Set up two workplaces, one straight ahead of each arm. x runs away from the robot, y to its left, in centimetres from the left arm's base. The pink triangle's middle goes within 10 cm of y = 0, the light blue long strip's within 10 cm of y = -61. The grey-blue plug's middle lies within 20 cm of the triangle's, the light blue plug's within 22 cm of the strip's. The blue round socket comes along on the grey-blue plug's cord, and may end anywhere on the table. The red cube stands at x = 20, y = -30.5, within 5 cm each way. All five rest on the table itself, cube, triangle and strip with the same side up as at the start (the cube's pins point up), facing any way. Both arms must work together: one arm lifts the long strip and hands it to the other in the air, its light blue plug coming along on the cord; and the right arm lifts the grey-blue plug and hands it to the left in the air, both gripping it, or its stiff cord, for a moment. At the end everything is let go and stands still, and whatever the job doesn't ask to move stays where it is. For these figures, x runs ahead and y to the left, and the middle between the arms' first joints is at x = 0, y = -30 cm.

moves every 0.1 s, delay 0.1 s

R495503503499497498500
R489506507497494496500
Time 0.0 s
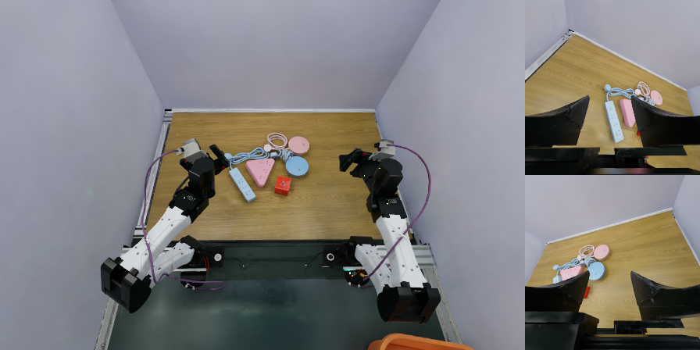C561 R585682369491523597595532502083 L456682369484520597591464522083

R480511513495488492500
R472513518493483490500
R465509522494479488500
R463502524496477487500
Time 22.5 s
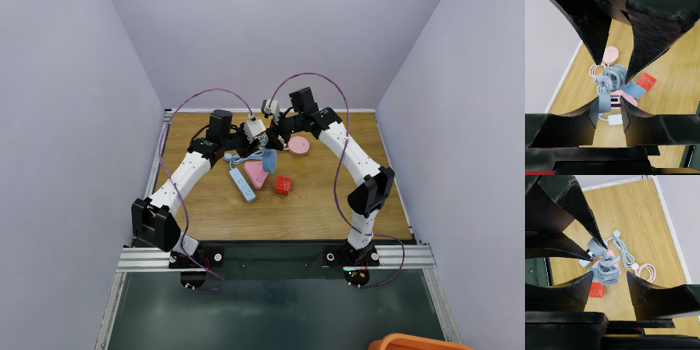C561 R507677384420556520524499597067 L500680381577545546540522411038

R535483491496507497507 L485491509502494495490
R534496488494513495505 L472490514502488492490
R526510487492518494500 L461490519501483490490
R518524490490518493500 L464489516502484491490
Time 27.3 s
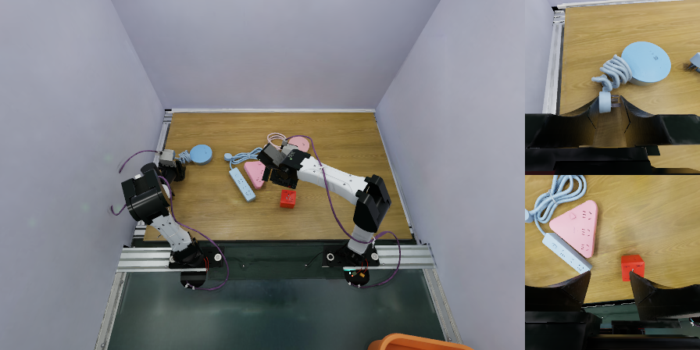C561 R520712359503587549596511475078 L409736391517532593598498483038

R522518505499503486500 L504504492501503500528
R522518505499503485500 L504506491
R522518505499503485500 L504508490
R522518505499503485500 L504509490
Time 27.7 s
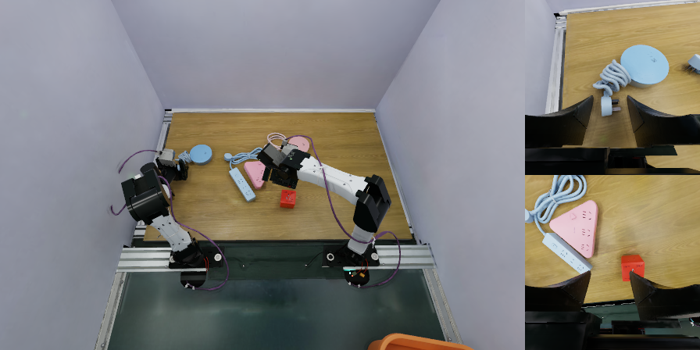C561 R520712359503587549596511475078 L409735392518530594598499482066

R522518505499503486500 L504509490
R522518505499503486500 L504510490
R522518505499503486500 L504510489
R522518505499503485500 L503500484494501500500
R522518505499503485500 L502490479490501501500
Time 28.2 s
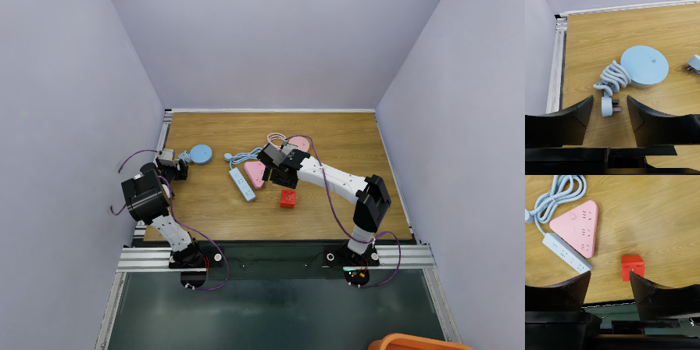C561 R520712359503587549596511475078 L409735392518530594598499482066

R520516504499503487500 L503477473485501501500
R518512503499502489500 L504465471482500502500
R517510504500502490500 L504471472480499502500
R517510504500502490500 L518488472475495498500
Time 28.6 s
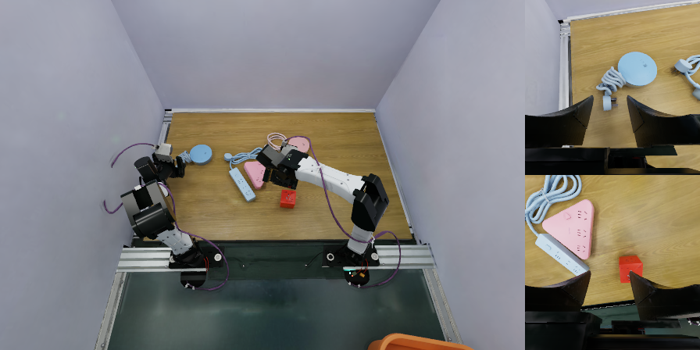C561 R521714359506587548596508474078 L409722389517535592598502481066

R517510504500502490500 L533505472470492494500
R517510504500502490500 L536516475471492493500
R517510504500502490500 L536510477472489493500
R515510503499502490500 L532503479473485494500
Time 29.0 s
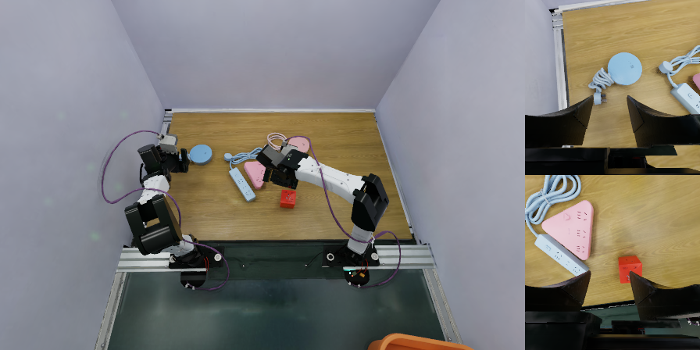C561 R522714359507587548596507474078 L418716387516550585599498483066

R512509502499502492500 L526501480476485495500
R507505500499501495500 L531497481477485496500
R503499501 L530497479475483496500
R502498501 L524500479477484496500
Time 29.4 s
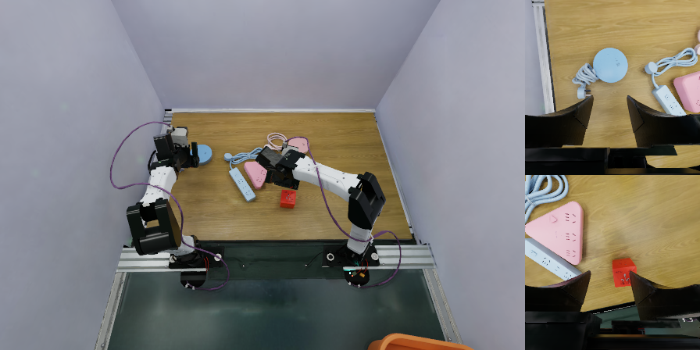C561 R525717359514587547596499472078 L428713386510564576599492493066

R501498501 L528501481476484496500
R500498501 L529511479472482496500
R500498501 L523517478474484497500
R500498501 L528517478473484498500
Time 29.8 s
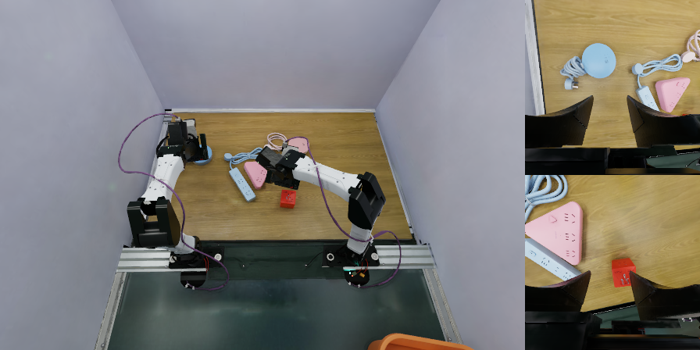C561 R525717359515587547596499472078 L439707386506575566599488505066

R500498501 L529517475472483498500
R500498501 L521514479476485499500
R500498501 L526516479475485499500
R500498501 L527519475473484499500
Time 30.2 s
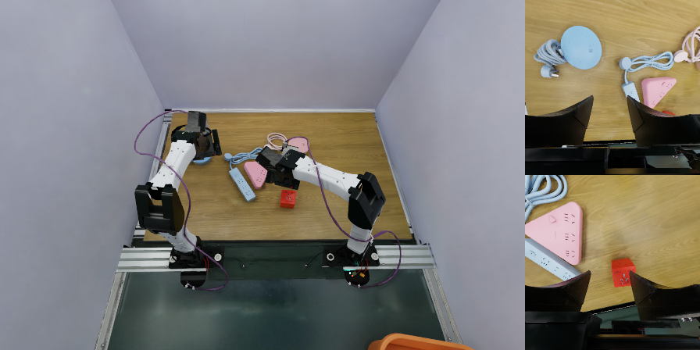C561 R525717359515587547596499472078 L451708386503585553598486517066

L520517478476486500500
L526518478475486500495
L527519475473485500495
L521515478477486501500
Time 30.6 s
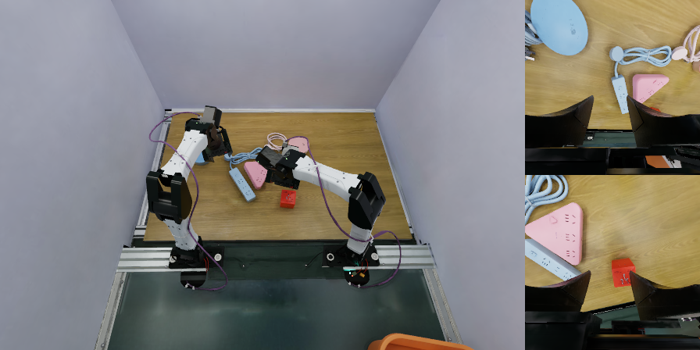C561 R525717360515587547596499472078 L461710385502593537595486529064

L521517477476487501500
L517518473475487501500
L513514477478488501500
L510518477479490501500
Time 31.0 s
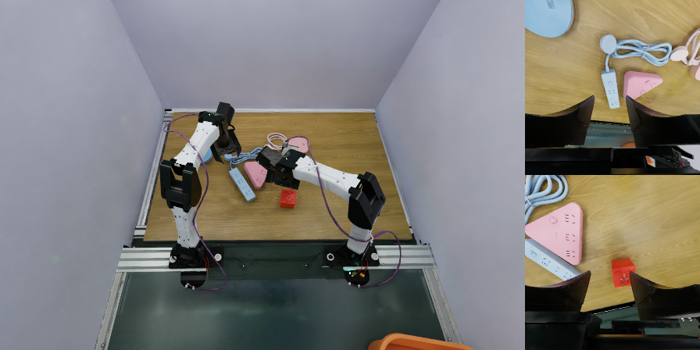C561 R525717360515587547596499472078 L470713385500597524591490541062

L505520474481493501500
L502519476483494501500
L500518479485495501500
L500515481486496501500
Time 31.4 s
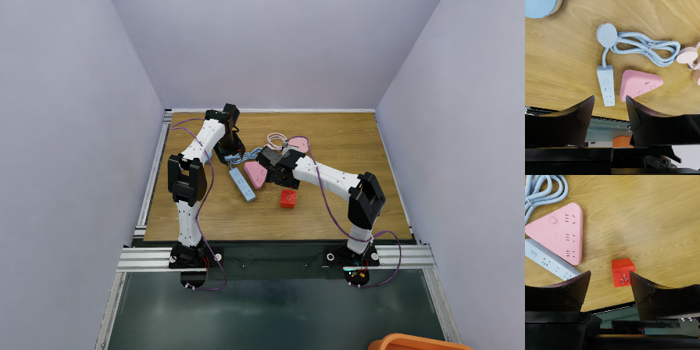C561 R525717360515587547596499472078 L473717383500599513587493548062

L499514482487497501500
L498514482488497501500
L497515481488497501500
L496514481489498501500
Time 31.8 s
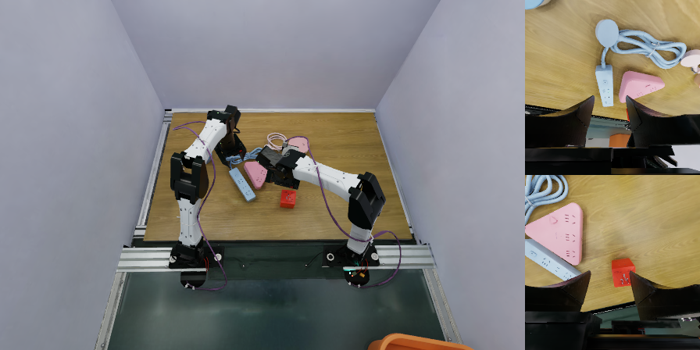C561 R525717360515587547596499472078 L474720383501600509586495551062

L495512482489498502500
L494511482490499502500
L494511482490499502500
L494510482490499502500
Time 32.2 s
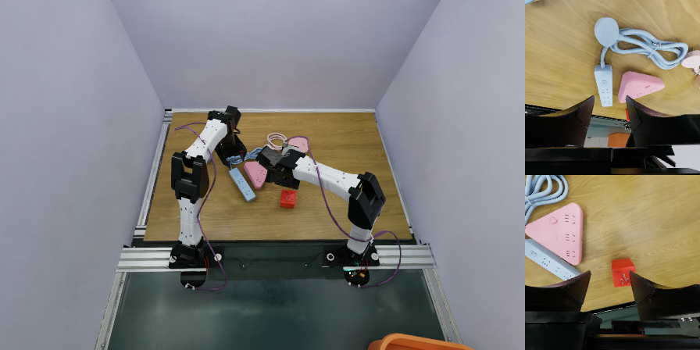C561 R525717360515587547596499472078 L474721383501600508585495552062

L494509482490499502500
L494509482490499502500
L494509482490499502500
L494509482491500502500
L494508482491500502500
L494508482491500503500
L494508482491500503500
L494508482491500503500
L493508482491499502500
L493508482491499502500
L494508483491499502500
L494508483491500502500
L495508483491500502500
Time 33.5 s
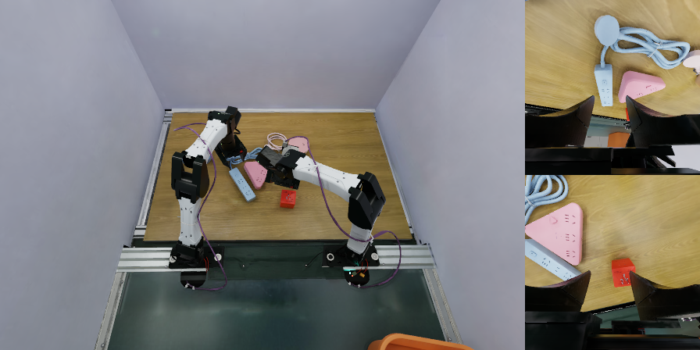C561 R525717360515587547596499472078 L474721383501600507585495552062

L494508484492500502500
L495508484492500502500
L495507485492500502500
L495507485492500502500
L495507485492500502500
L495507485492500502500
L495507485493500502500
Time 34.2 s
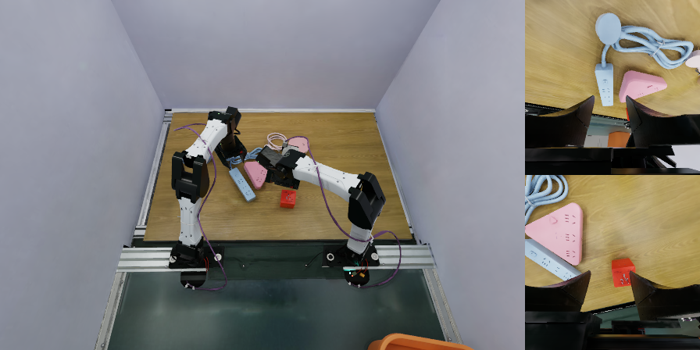C561 R525717360515587547596499472078 L474721382501600506585496552062

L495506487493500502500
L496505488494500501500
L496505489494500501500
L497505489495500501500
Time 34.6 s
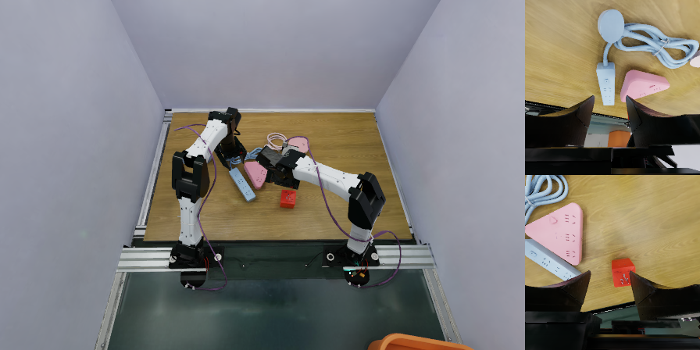C561 R525717360515587547596499472078 L474722381501600504585497552062

L497505489495500501500
L497505490495500502500
R503502490500498500500 L496512489495500502500
R506503480500497500500 L496519487495499501500
R511505466500495500500 L496527486495499501500
R514504456501494501500 L497530488496499501500
R507496465503494503500 L499520494
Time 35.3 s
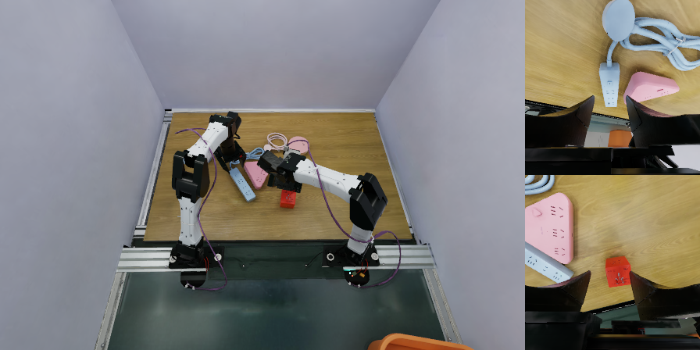C561 R529720355517588545596494474078 L473727378499600500585501552062

R503501475504495505500 L500517497
R502511485504497505500 L499519497
R504523491502498503500 L499520494
R501524495502498503500 L498517494
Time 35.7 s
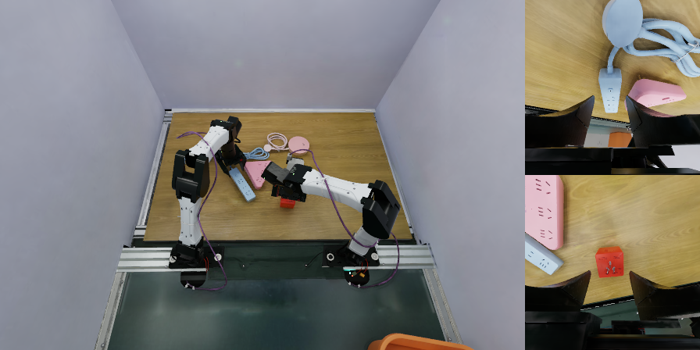C561 R532722347515587547597495478078 L473732378499600500585501552062

R495516501503498504500 L499511496
R494513503503498504500 L499510497
R496512503502498503500 L498511496
R499511501 L498510495
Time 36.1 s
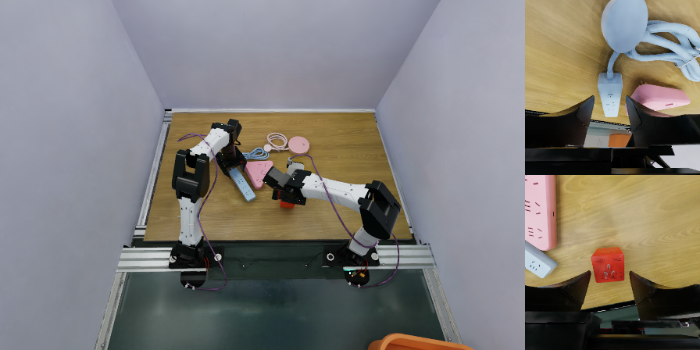C561 R531727347513587548597498478078 L473735378500600501585500553062

R501513500 L498511494
R501514500 L498511494
R502515500 L497512493
R503516500 L497513492
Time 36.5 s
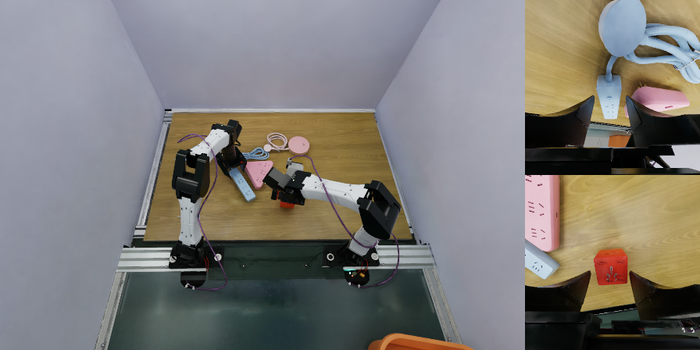C561 R530728348511586549598500478078 L474736378500600502585499553062

R504518500 L497513492
R503517499 L498513493
R503514498 L497511493
R502512497 L497510493
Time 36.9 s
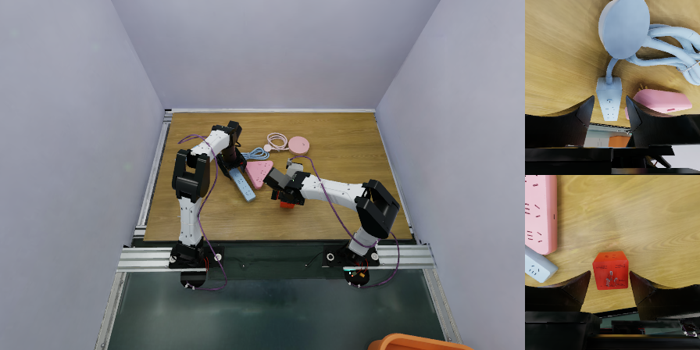C561 R531730349511586549598500478078 L474738378500600502585499553062

R503510497 L497509492497499501500
R503510496 L497508492497499501500
R504510496 L497508491497499501500
R504510496 L497507492497499501500
